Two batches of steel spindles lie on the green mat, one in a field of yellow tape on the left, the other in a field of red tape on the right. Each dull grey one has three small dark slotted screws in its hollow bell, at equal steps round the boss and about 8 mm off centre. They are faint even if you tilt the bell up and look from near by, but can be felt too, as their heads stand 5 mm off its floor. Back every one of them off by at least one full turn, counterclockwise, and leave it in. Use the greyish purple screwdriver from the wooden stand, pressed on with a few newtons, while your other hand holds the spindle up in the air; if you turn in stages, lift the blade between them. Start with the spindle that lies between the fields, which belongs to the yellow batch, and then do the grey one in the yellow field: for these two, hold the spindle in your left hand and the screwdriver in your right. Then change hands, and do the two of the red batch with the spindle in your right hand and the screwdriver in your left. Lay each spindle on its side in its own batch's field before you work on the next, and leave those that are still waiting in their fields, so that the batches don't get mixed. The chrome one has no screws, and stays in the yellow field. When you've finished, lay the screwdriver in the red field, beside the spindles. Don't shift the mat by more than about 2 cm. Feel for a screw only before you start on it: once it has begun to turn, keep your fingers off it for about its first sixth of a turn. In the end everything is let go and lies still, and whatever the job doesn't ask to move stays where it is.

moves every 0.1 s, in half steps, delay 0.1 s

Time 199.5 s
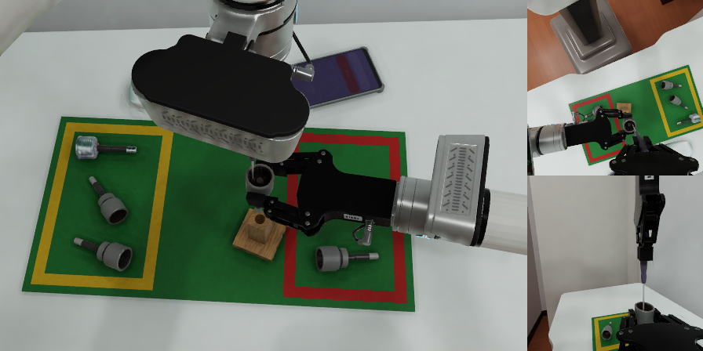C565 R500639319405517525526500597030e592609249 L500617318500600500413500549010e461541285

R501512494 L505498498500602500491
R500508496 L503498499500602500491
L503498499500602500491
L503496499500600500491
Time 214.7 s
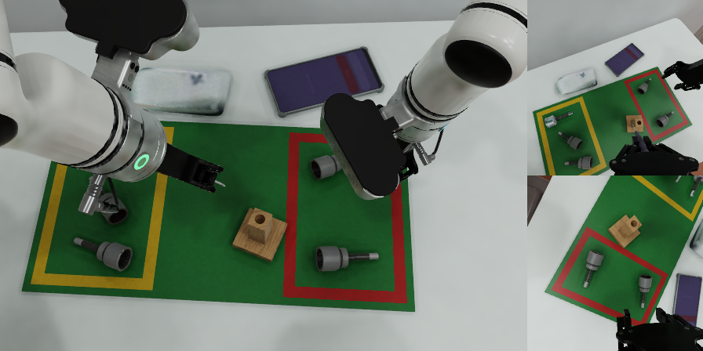C565 R540659335494598519456480588046e588565289 L486632318527592529589488455010e413559280

R565468468 L513534515518516493491
R565468468 L513534515517516492491
R563468467 L513534515517516492491
R563468467 L514534517518514493491
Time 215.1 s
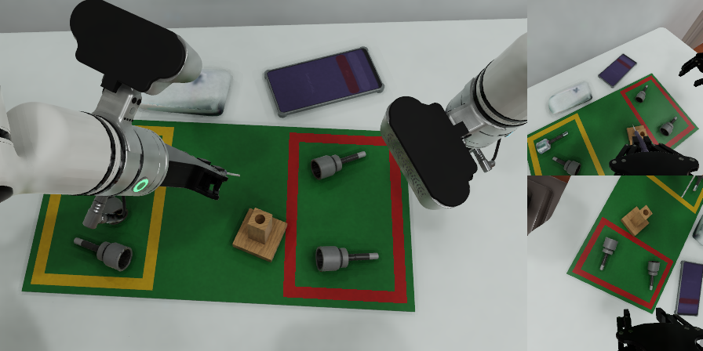C565 R552652330494598519457480588046e599559283 L489639322534586537583491444010e409567276

R560472470 L514532513518514493491
R546478475 L517536516521516492491
R536482479 L518542519526518492491
R515490485 L513534515518512495491
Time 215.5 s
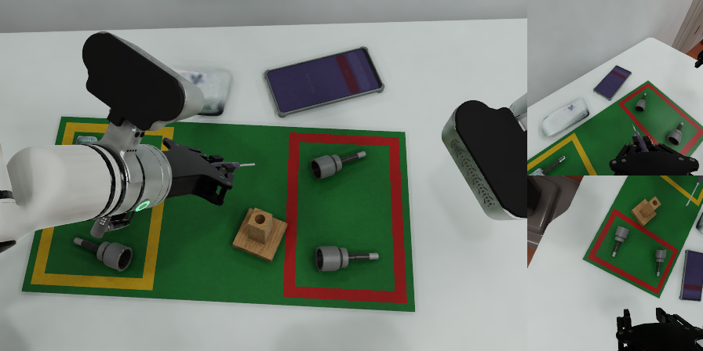C565 R563647326494598519457480588046e606555277 L492646327543577546575498434010e407575271

R504496491 L510524507511508496491
R494500493 L522514510508506497491
R494500495 L528516506
R494500493 L552516510
